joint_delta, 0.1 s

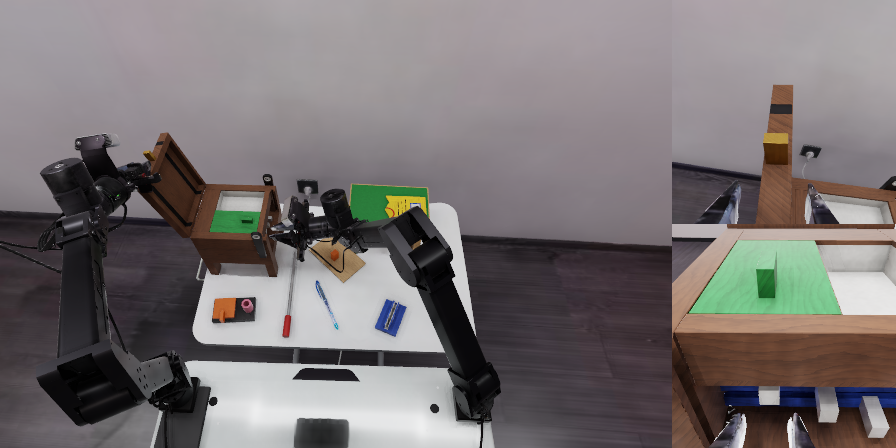R joints 37 136 83 30 -51 -19, 381 142 143, 1 97 -24, 100 -1 0, 22. L joints 26 65 63 -19 28 -2, 374 387 394, 94 -7 -34, 0 -98 20, 34. Camera -185 -49 1007, 57 4 -82, 3 -100 -2

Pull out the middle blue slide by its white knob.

R492479479490496491501 L500500500500500500501
